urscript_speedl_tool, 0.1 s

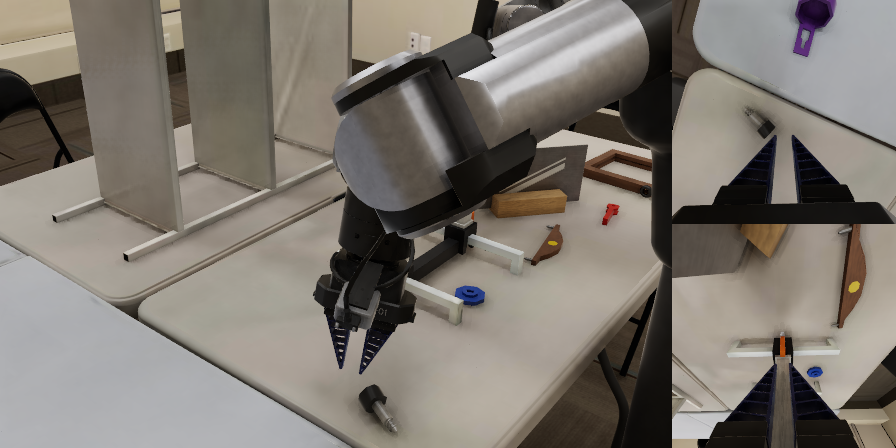R 244 533 1184, -15 98 -16, 76 1 -65, 19. L 20 573 747, -17 97 -18, -96 -13 25, 24. Camera 640, 0 45 89, 100 0 0

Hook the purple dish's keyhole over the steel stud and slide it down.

speedl(in_tool([0.000, 0.000, 0.000, 0.00, 0.00, 0.00]), a=5) # right
rq_move(206) # right
speedl(in_tool([0.307, 0.073, 0.126, -0.07, 0.88, 0.64]), a=5) # left
rq_move(195) # left
